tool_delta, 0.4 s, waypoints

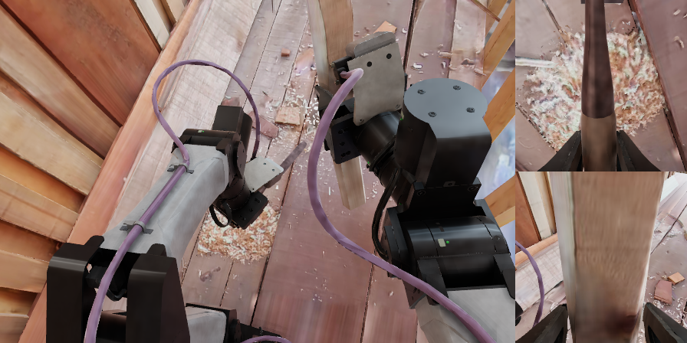R 55 383 280, -32 28 90, 94 -3 34, 50. L -115 649 204, 0 100 -3, 75 -2 -66, 20. Camera 723, -12 91 40, 99 13 0

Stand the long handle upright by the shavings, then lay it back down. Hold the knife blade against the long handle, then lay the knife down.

R419576512470447518458 L550521501501502498480
